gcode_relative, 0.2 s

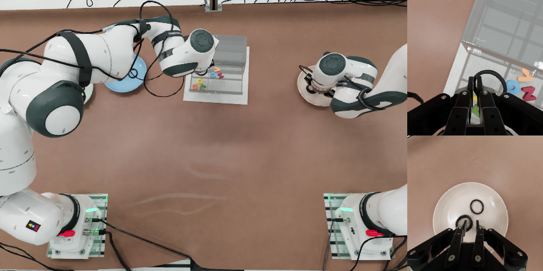R 500 -436 31, 28 -26 -92, -68 -73 0, 28. L 566 73 92, 33 9 -94, 25 -97 0, 8. Camera -44 20 1046, 32 3 -95, 0 -100 -3

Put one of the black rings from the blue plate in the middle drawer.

T1 G91 G1 X0.0 Y0.0 Z0.0 A0.0 B0.0 C0.0 S27.7
T2 G91 G1 X0.5 Y0.3 Z0.2 A0.0 B0.0 C0.0 S0.0
